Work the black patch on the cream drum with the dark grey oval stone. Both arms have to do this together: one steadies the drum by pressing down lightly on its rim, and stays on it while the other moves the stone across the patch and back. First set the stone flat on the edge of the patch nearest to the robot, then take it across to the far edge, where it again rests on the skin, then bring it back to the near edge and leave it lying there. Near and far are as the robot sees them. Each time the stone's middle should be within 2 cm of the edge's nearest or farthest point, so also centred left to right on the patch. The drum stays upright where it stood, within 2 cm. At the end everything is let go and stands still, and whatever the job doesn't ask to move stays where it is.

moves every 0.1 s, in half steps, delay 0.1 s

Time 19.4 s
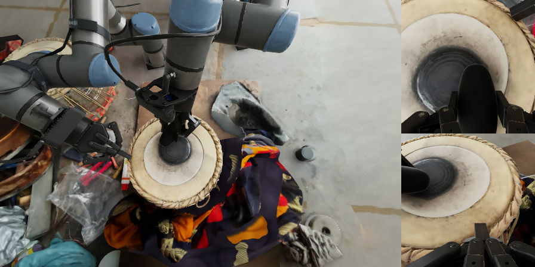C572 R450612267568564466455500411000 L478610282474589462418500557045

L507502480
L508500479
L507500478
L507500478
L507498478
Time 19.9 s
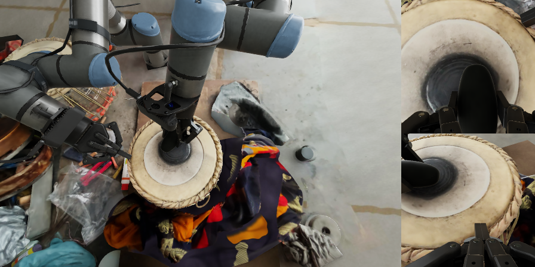C572 R450612267568564466455500411000 L479610278474589462418500557045

L507498469
L507498478
L505500476
L505500476
L505502476
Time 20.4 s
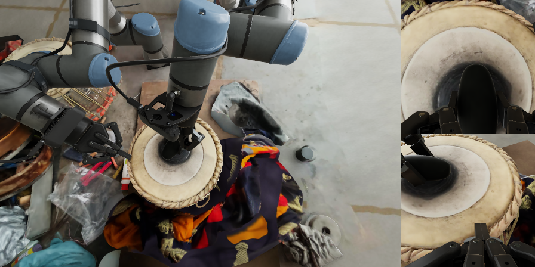C572 R450612267568564466455500411000 L480610273474589462418500557045

L505504476
L505502479
L505504479
L505504479
L505502473
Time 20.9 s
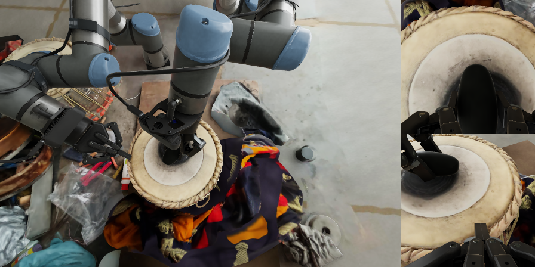C572 R450612267568564466455500411000 L481610268474589462418500557045

L506502486
L505502487
L505502485
L502502490
L503502489
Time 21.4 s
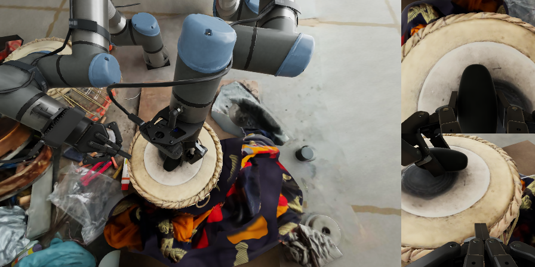C572 R450612267568564466455500411000 L482610265474589462418500557045

L503502489
L505502493
L505502493
L505502493
L503502492
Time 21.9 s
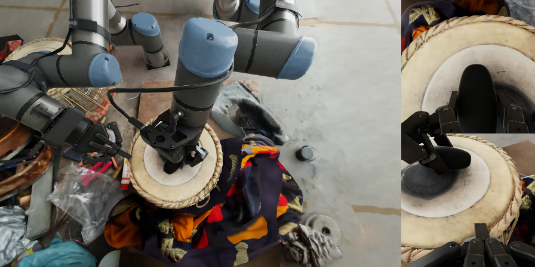C572 R450612267568564466455500411000 L482610263474589462418500557045

L503500494
L503500494
L503500494
L502500493
L502500493
